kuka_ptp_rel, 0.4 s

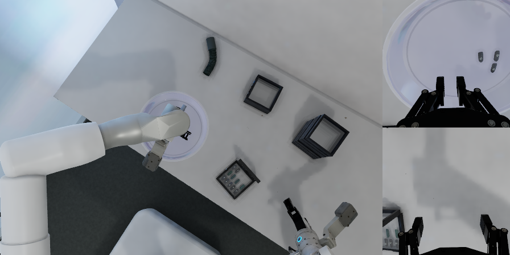R joints 52 54 -54 -105 143 27 -73, 469 -225 98, 36 12 -93, -30 -92 -24, 72. L joints -103 34 120 -77 15 -45 -57, 489 199 71, 5 0 -100, -1 100 0, 16. Camera 397 95 1158, 11 7 -99, 53 -85 0

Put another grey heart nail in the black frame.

L: PTP_REL {A1 1.81, A2 1.44, A3 0.82, A4 3.19, A5 0.88, A6 -0.83, A7 1.37}
L: GRIP(16.4)
